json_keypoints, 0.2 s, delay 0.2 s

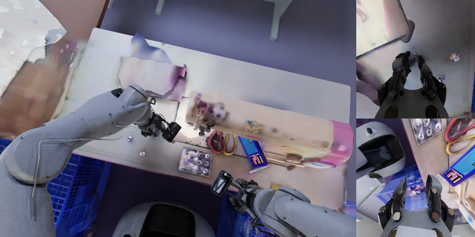R 289 -147 133, 7 20 -98, 94 -35 -1, 49. L 447 169 12, -12 -32 -94, -93 36 0, 18. Camera 297 90 916, 24 1 -97, 22 -97 5
{"right": {"points": [281.5, -170.8, 250.8, 257.1, -135.4, 133.6, 321.7, -159.3, 133.2]}, "left": {"points": [461.8, 208.0, 124.9, 429.4, 176.2, 12.2, 465.0, 162.4, 12.4]}}

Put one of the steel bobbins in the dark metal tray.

{"right": {"points": [278.5, -190.4, 250.0, 253.5, -154.9, 132.8, 319.4, -179.3, 132.4]}, "left": {"points": [460.9, 207.3, 147.3, 432.9, 173.9, 34.6, 459.4, 163.6, 34.6]}}
